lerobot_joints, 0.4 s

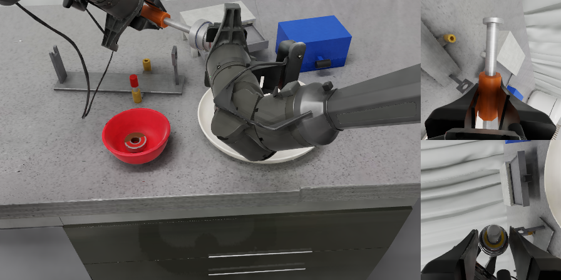R joints 51 93 -51 67 -52 50, 386 -64 153, 99 8 -14, -15 9 -98, 41. L joints -22 111 -106 -19 46 -63, 488 42 146, 54 -45 -71, 54 -46 70, 24. Camera -133 -34 480, 69 -1 -72, -4 -100 -2
{"right_j1.pos": 51.5, "right_j2.pos": 93.0, "right_j3.pos": -50.6, "right_j4.pos": 67.0, "right_j5.pos": -52.1, "right_j6.pos": 49.7, "right_grip.pos": 41, "left_j1.pos": -21.8, "left_j2.pos": 111.1, "left_j3.pos": -106.2, "left_j4.pos": -19.4, "left_j5.pos": 46.3, "left_j6.pos": -63.1, "left_grip.pos": 24}

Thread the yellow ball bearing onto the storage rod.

{"right_j1.pos": 52.8, "right_j2.pos": 83.2, "right_j3.pos": -40.2, "right_j4.pos": 64.8, "right_j5.pos": -50.7, "right_j6.pos": 45.4, "right_grip.pos": 42, "left_j1.pos": -21.8, "left_j2.pos": 111.1, "left_j3.pos": -106.2, "left_j4.pos": -19.4, "left_j5.pos": 46.3, "left_j6.pos": -63.1, "left_grip.pos": 0}
